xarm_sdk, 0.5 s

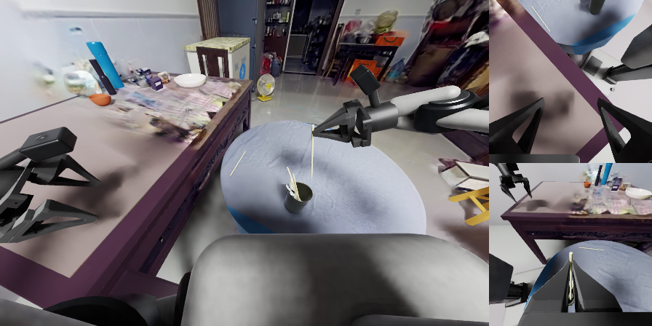R 366 -119 334, 23 86 -46, 97 -25 1, 4. L 210 360 285, 27 -42 -86, -85 -53 0, 89. Base. Camera 63 62 531, 70 0 -71, 0 -100 0
right.set_servo_cartesian([366.5, -119.1, 333.6, 178.9, -62.9, 76.2])
right.set_gripper_position(38)
left.set_servo_cartesian([210.4, 360.4, 285.3, 180.0, -30.1, -57.8])
left.set_gripper_position(843)
base.move(0.0, 0.0, 0.0)

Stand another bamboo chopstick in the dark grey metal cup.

right.set_servo_cartesian([352.9, -111.3, 252.2, 179.8, -65.7, 75.2])
right.set_gripper_position(0)
left.set_servo_cartesian([210.3, 360.6, 285.1, 180.0, -30.1, -57.7])
